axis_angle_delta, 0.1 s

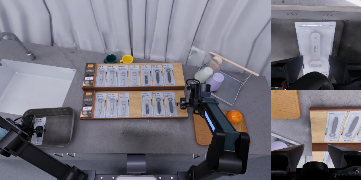R 373 -283 174, 43 0 -90, -2 100 0, 58. L 244 595 21, 26 2 -96, -9 100 0, 51. Camera -5 -6 1035, 47 2 -88, 1 -100 -1

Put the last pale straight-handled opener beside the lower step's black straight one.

right position: 0.0 0.0 0.0; rotation: -0.81 0.59 0.00 0.1; gripper: 5.7
left position: 0.1 -0.1 -0.2; rotation: 0.17 0.95 0.25 0.4; gripper: 1.1
